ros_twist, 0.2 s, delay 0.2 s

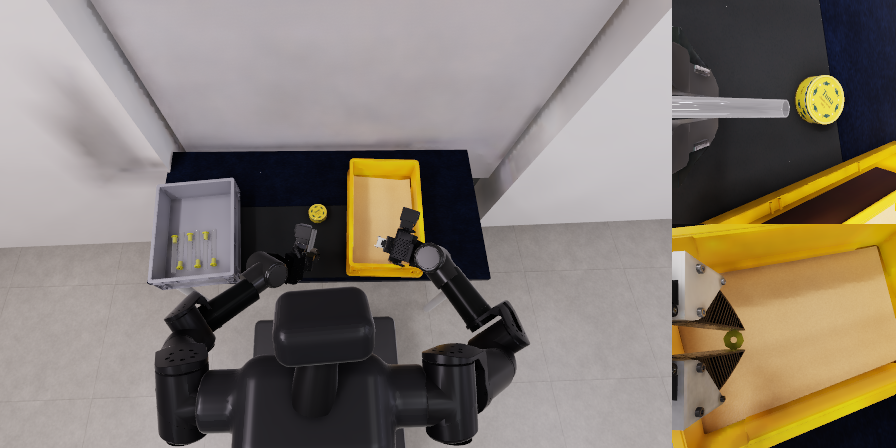R 485 -237 104, 38 -1 -93, -29 -95 -10, 23. L 482 51 70, 57 -14 -81, -22 -98 2, 18. Camera 21 -29 1385, 39 -1 -92, -1 -100 1

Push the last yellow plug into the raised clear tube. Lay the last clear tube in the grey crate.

right_twist: {linear: {x: 0.001, y: 0.205, z: 0.089}, angular: {x: 0.56, y: -0.15, z: 0.20}}
right_gripper: {position: 0.009}
left_twist: {linear: {x: -0.049, y: 0.080, z: 0.059}, angular: {x: -0.15, y: -0.39, z: -0.63}}
left_gripper: {position: 0.006}
